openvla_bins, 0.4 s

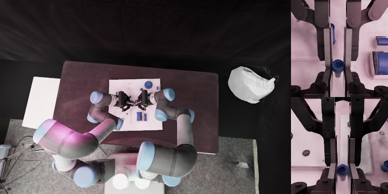R -61 42 1385, -71 20 67, -3 -97 26, 11. L -96 46 1395, 70 16 69, 3 97 -26, 11. Camera 1445, 1 -26 -97

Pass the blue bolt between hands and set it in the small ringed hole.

128 128 128 129 128 128 84 128 128 128 128 128 128 0
